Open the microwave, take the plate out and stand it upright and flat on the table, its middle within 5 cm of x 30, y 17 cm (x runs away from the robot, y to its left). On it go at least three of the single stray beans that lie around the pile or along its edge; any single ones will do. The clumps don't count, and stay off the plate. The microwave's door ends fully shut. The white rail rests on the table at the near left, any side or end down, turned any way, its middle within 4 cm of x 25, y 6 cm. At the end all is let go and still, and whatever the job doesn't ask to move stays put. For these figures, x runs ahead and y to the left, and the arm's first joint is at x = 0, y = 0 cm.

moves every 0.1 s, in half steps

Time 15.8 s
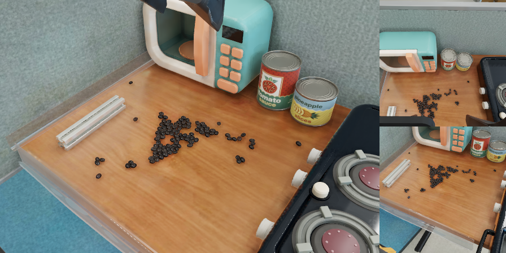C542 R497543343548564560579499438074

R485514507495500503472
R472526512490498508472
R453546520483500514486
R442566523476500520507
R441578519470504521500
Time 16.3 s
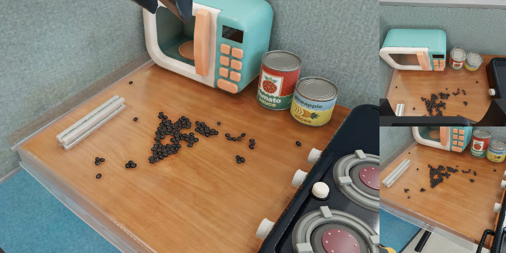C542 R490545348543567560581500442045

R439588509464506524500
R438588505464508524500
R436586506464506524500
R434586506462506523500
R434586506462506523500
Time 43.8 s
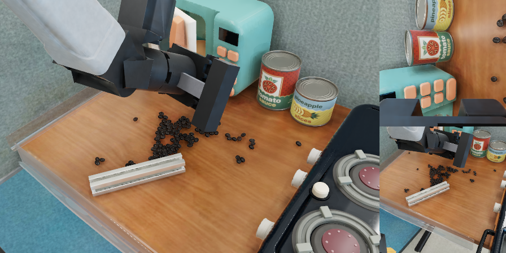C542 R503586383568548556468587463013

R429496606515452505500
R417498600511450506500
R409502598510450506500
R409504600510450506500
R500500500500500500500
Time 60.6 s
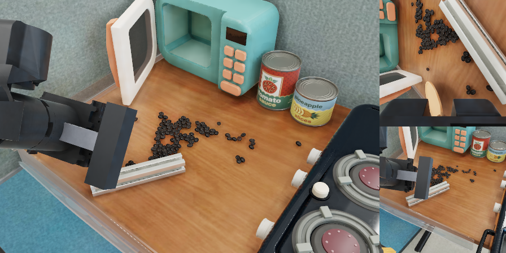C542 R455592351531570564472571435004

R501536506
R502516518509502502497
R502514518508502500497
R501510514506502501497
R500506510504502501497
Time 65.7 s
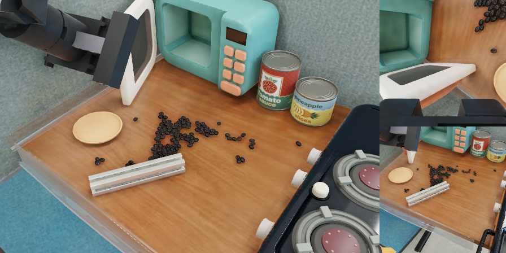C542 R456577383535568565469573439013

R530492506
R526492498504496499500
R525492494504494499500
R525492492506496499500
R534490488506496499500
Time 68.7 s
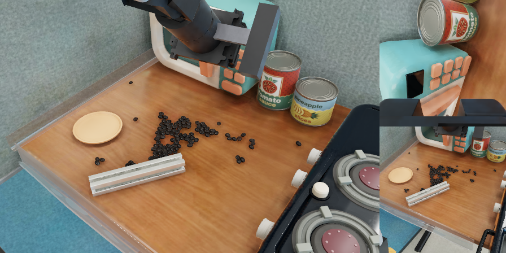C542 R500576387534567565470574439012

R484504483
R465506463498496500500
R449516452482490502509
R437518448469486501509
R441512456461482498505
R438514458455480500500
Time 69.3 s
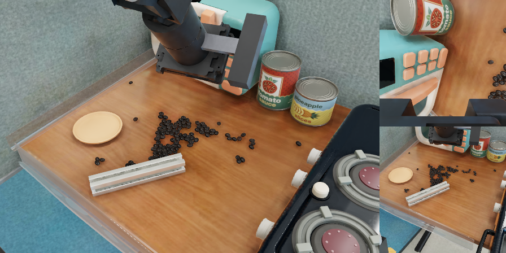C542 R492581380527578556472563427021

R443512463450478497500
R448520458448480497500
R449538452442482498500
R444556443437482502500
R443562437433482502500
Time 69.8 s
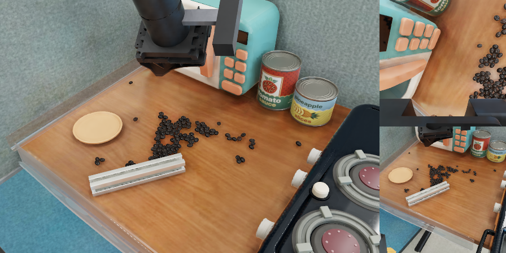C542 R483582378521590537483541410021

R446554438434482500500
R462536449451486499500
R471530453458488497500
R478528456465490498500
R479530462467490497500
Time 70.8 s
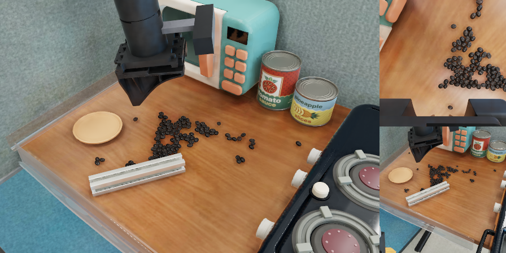C542 R475591370517598507493508401021

R496528491493496495500
R496526491493496495500
R496522491495496495500
R496518493495496495500
R496518493495496495500
R496518493495498495500
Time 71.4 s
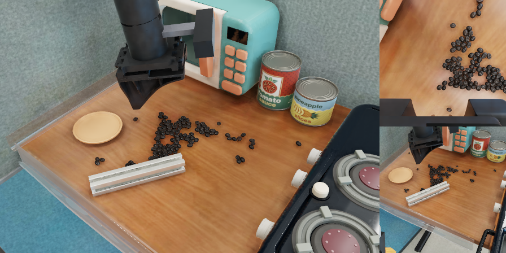C542 R475593370516598505494506400021

R496518493495498495500
R496516493
R499512494
R502508498
R502504502
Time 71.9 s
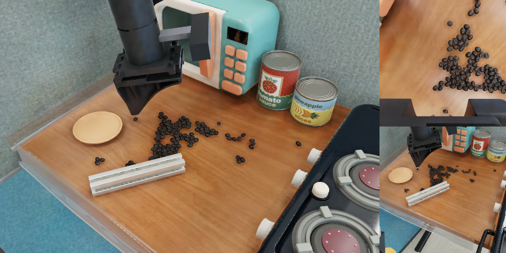C542 R474595368518598502495503400021

hold
hold
hold
hold
hold
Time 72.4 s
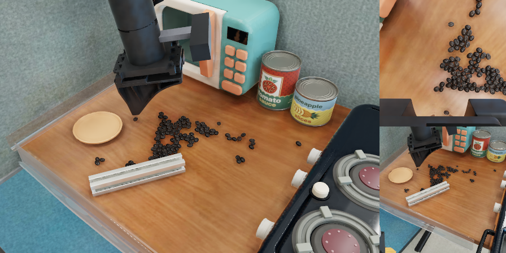C542 R474595369519598503495504400021

hold
R498510498498500502500
R497520495495500503500
R496528493493500504500
R496532491491500504500
R496530491493500504500
R496526493493500504500
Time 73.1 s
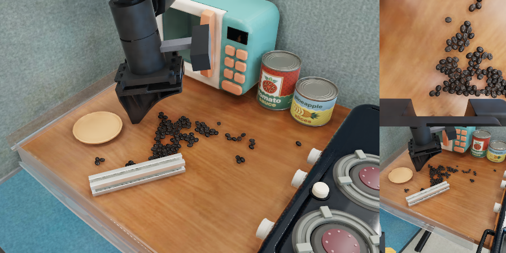C542 R474599368517599499495500400021

R497522495495500503500
R497520495495500503500
R497520495495500503500
R497520495495500503500
R497520495495500503479
R497520495495500503479
R498520500497500503492
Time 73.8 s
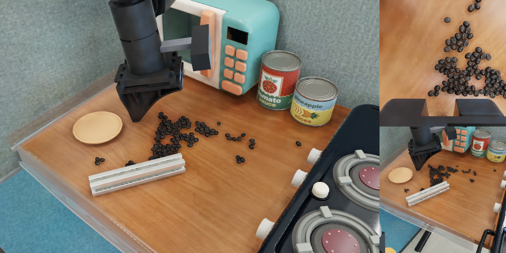C542 R474599367517598499496499400006

R498520498497500503495
R498520498497500503495
R498520498497502503495
R498498498
R498476498500500502495
R498458498
R500438498502500502495
R500440498
R500444500
R500450500
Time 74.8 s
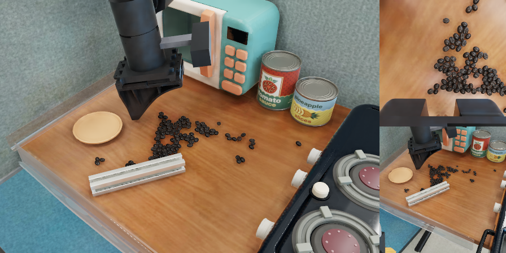C542 R474598367517599497496498400006

R500452500
R501450504506502501495
R501452504506502501495
R501454504508502500495
R501464504506500499495
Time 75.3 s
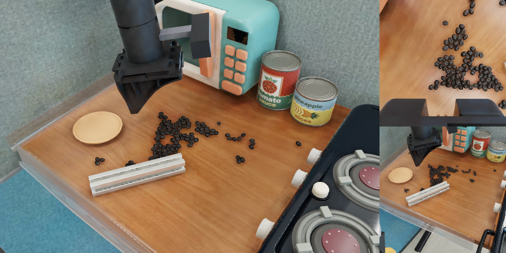C542 R474593367517598498496499400006

R498480502
R498496500
R499506496
R499508496
R500506498
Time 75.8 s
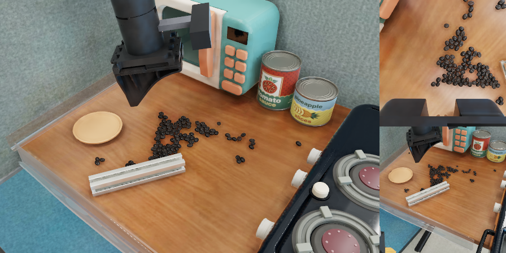C542 R474591367518598500496500400006

R498506498
R500506498
R500506498
R500506498
R500506498
R500506498
R486504491500508502495
R469504482500514502495
R448502468500524502495
R429492466504532501495
R438492479508530498495
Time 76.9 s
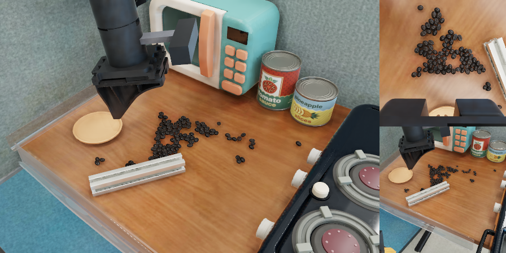C542 R466592361516599495487497401006

R455500489508526498495
R480518500508520498495
R491528506508516498495
R497520515509510496495
R498510521511506495495
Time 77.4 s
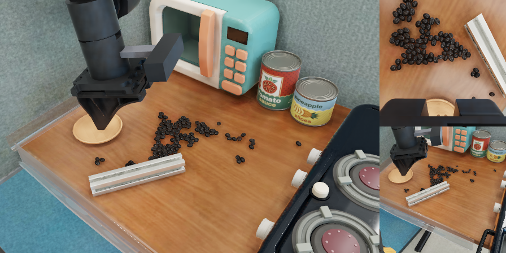C542 R462595358515599492477496403006

R499504523511504495514
R498504519510502498509
R499502515508502498508
R499502513506502499495
R498502511506500499505
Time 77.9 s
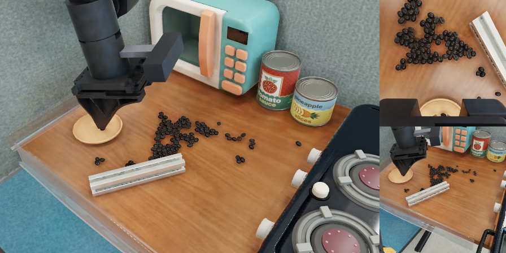C542 R462595359516599495476499403015

R497502507
hold
hold
R507476503
R513458501
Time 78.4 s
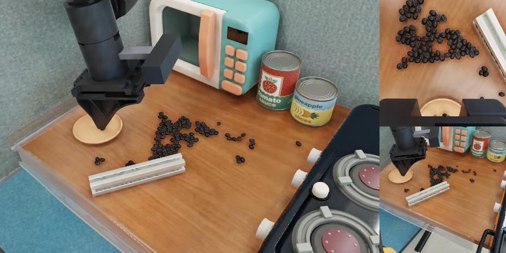C542 R462596360516599496476500403015

R542456505502506500507
R571458507500508498507
R575468504500508498500
R581482497496506501500
R580498491490504502500
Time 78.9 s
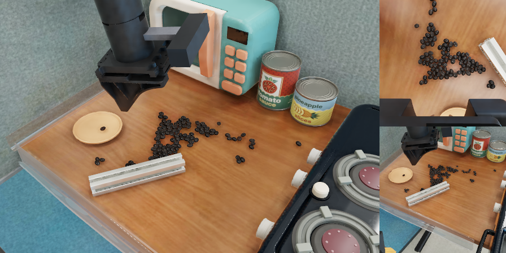C542 R473589364519598502470508405021

R582506492488504503500
R589512493489506505500
R586514489487504505500
R582514490487504505500
R582512490489504505500
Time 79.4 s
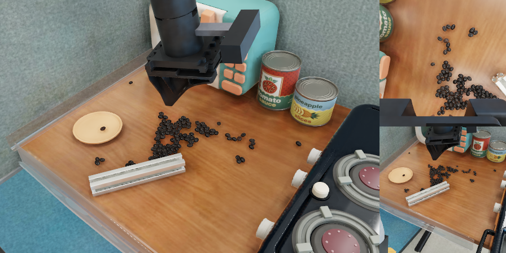C542 R491588366520598502463509408021

R579514489489504506500
R573514486489502506500
R554516484487500507500
R541522483487500507500
R531524483486500509500
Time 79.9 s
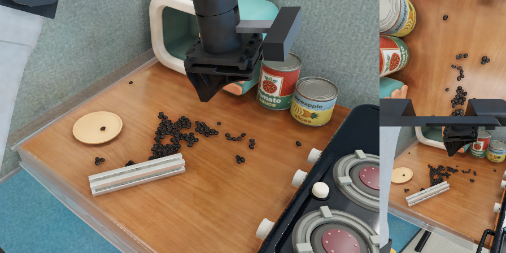C542 R504588368522598502459511410021

R529528483488500509500
R531528481488500509500
R522524479488500509500
R514526481490498508500
R506530482490498508500
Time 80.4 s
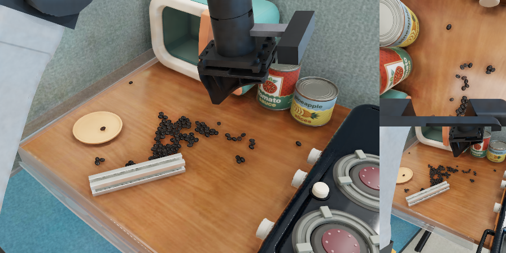C542 R508589368521598501457510410021

R504536483490496508500
R504542483490498508500
R506546482490498508500
R506542482490498508500
R507540484492498508500
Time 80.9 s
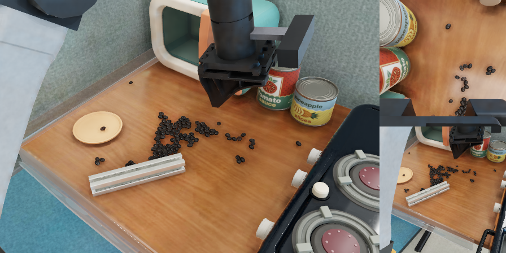C542 R508591368521598500457509410021

R507536484491498506500
R505534485491498506500
R505534485491498506500
R505534485491498506500
R505530487493498506500
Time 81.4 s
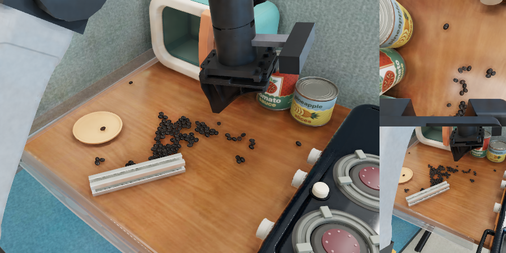C542 R509594367519598497458506410021

R504518491495498503500
R502504498
R498496500
R498494502
R498496502
R498496502
R498496502
R500496502
R500496502
R500496502
R500496502
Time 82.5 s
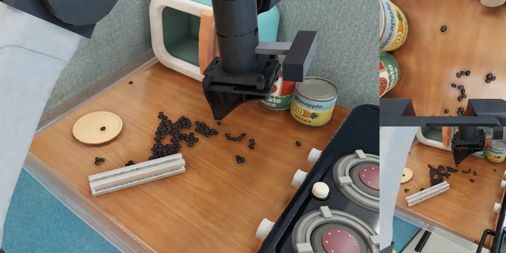C542 R509595366518598496458504409021

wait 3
R497500497
R497508495498502502500
R498518492497502505500
R498524492495502505500
R494532491493500506500
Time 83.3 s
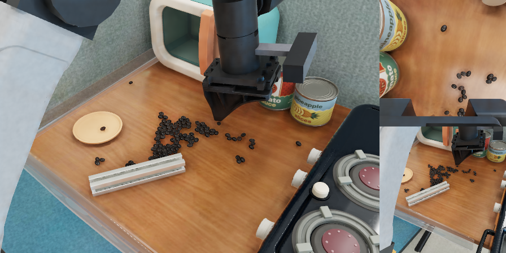C542 R509597366517598495458503409021

R494530491493500506500
R496526493495502505500
R496522493495502505500
R496526491495502505500
R496526491495500505500
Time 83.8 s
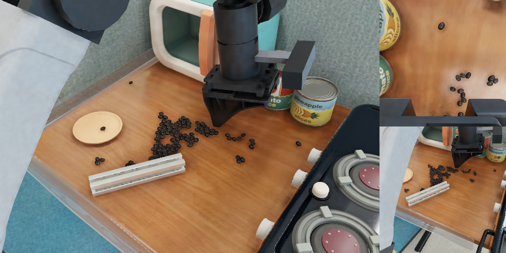C542 R509599365516599493458500409021

R496526491495500505500
R496526491495502505500
R496526491495502505500
R496526491495502505479
R496526491495502505479
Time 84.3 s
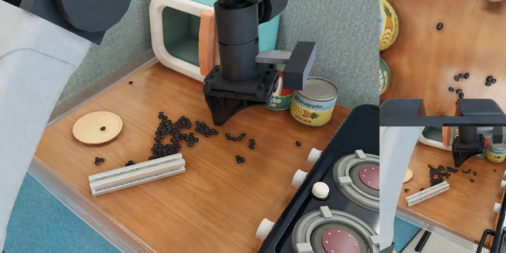C542 R509599365515599492458499409007

R497526497497502503492
R497520497
R497520497
R497520497
R497498497498500502496
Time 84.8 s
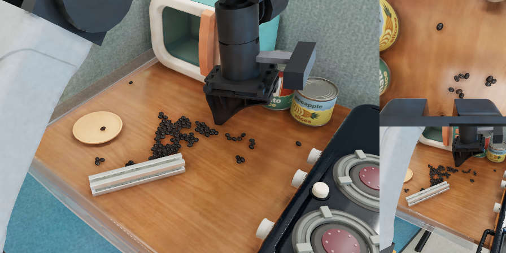C542 R509599365515599492458499409004

R497476497
R497456497500500500496
R498438498
R498448498
R498458498
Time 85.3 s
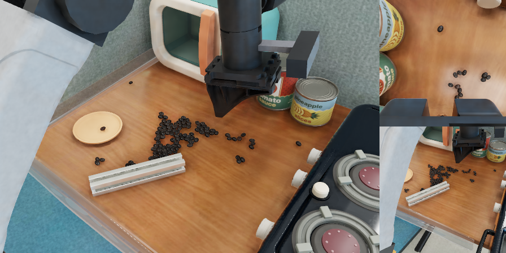C542 R509595365514599491458497409004

R495470497
R497472497
R500472500505500495496
R500472502505500495496
R500474502505502495496
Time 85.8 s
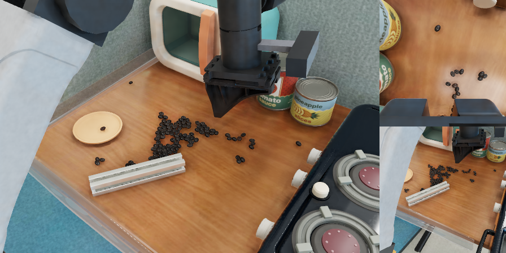C542 R508594364513599490458496409004

R500474502505500495496
R500478502
R500488500
hold
R497510497
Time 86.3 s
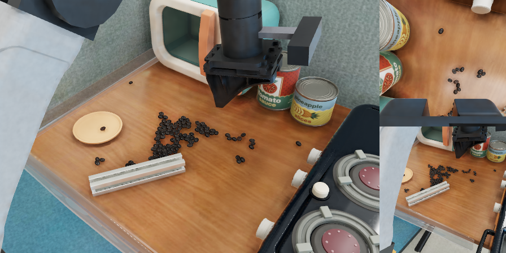C542 R509590365516599493458500409004

R497512497
R497510497
R500508498
R500506500
R500506500
R500506500
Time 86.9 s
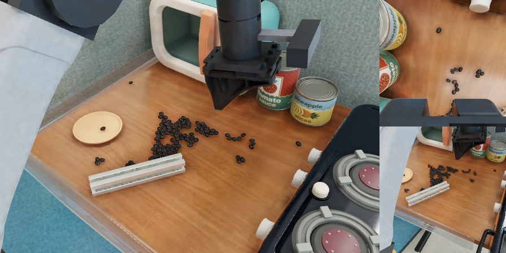C542 R508590364515599492458499409004

R502504500
R502504502
R502504502
R480502500500494500496
R459502501500488500496
R436496498502478500496
R420480509507470496496
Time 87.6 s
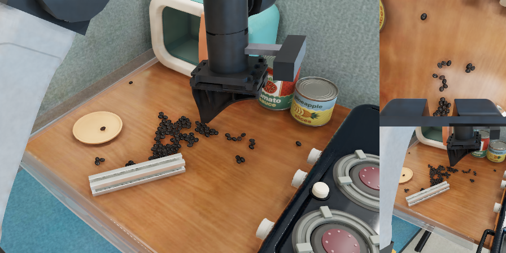C542 R501594360511599488462493408004

R420470519513466493496
R423470523515466493496
R425476521513466493496
R421482515511464495496
R446484516511472495496
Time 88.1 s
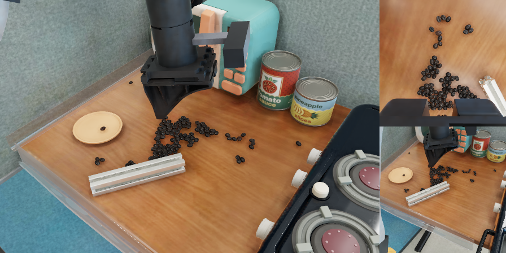C542 R483592360514599492481495402004

R444484516511472495496
R440484517511472495496
R421484513510468498496
R437484514510472498496
R437482514510472498496
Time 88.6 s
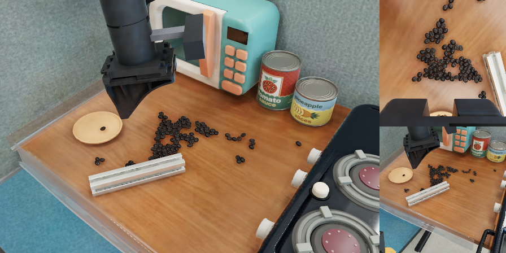C542 R470591360516599495498495400004

R435484512512472497496
R435484510510474498496
R439494511510474498496
R452502515510478498496
R474514512508486500496
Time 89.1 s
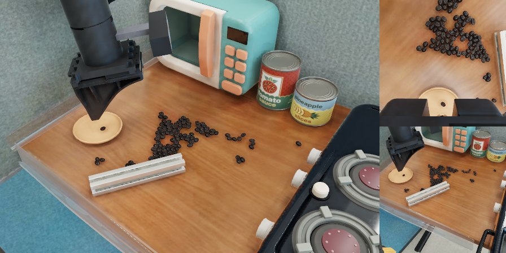C542 R459592359516599498511496401004

R485520514508490500496
R494512518510494500496
R496506519508494500496
R496500519508494498514
R496498517508494498510
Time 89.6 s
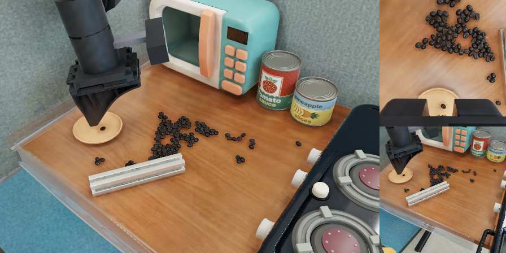C542 R458594359517599500512498401012

R495498515506494501510
R495498513506494501500
R496498509504494501500
R495498507
R497498505
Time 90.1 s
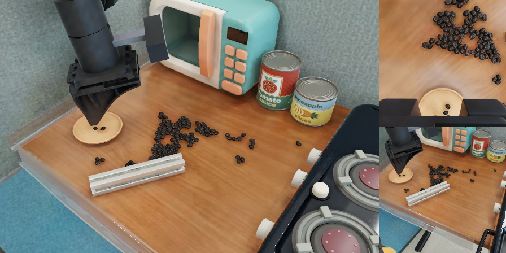C542 R458594361517598502514500401015

hold
R503478497
R508458492500498500500
R531450473500492498500
R552444456500486498500
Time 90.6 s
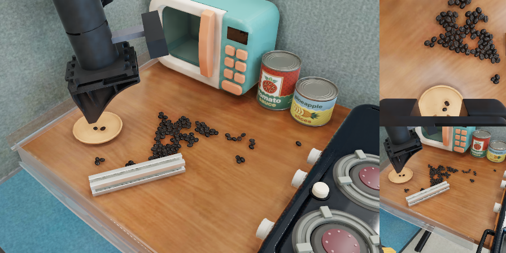C542 R458592360517598504519501402015

R557450453500484498500
R566462438495482497500
R561476425491478498500
R561482415490474500500
R542488431490480502500
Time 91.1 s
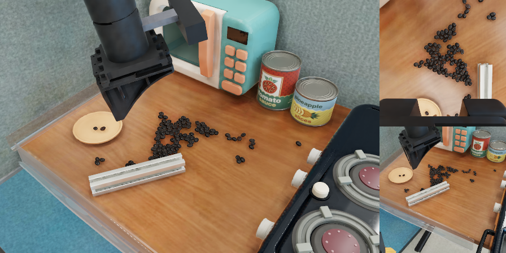C542 R472585352519598509529503404015

R549488444492478502500
R555490451492476502500
R568490448492472500500
R582492464494474499500
R589494485496472499500
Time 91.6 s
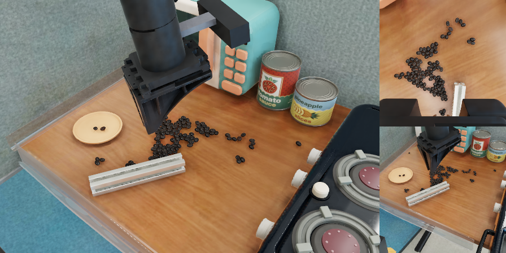C542 R484584344518598509541501409015

R590498509498470498500
R589508523498472500500
R586518528496474501500
R585520535496476501500
R586518538496476501500
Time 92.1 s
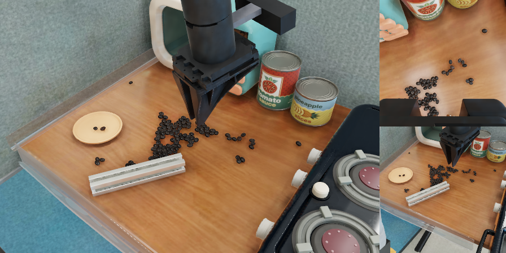C542 R501585351518598513556501417015

R583518535496478501500
R573518525495480503500
R551516507493486506500
R538520498491490506500
R529524494490492508500
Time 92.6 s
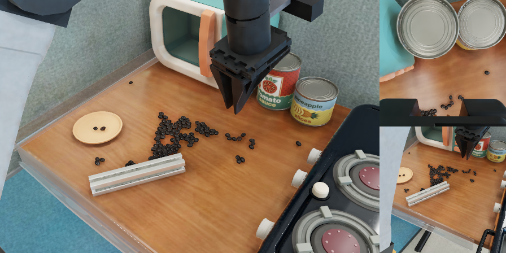C542 R514587359519597518565501424015

R528526496490492508500
R527526494490494508500
R517522486490498508500
R511522483492500508500
R506524480492502508500
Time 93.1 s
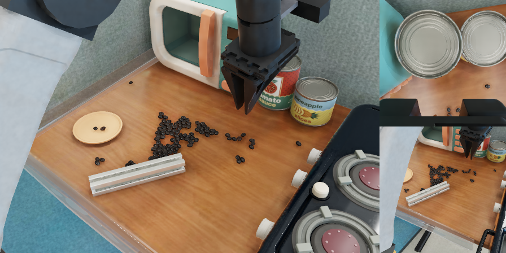C542 R518589361518597518568501427015

R504530481492502508500
R504536483492504508500
R506540482492504508500
R506538482492504508500
R507534484491504506500
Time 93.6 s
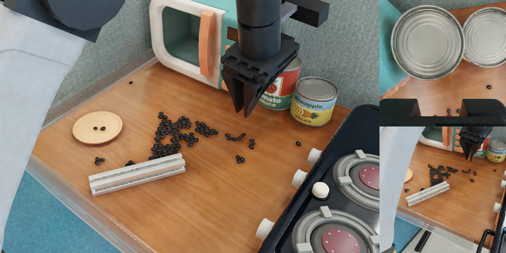C542 R518591361517597517569500427015

R507530484493504506500
R507526484493504506500
R507526484493504506500
R507526484493504506500
R507522486495504503500
